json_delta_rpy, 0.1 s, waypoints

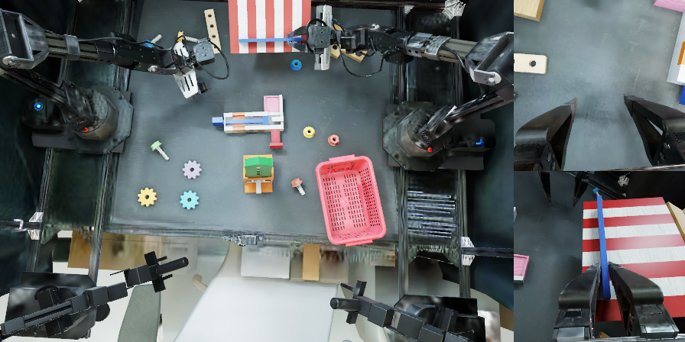R 205 -79 166, 19 87 -45, 88 6 47, 8. L 135 161 46, 20 -45 -87, -93 -38 -2, 59. Camera -311 -21 1048, 18 1 -98, 6 -100 0

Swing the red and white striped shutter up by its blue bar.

{"right": {"position": {"x": -6.0, "y": 1.1, "z": 26.9}, "rotation": {"roll": -1.5, "pitch": 10.6, "yaw": 0.9}, "grip": 0.00}, "left": {"position": {"x": 0.0, "y": -0.1, "z": 0.2}}}
